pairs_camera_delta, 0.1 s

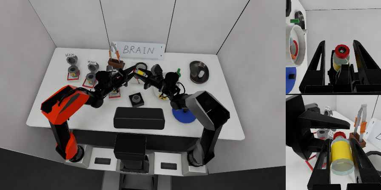R -16 -112 812, -85 -48 24, 53 -74 41, 28. L -46 -123 821, 73 -60 33, 2 -47 -88, 40. Camera 899, 2 -47 -88

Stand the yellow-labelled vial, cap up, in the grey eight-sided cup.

R: position x=+0 y=+0 z=+0 grip=-28 | L: grip=-6
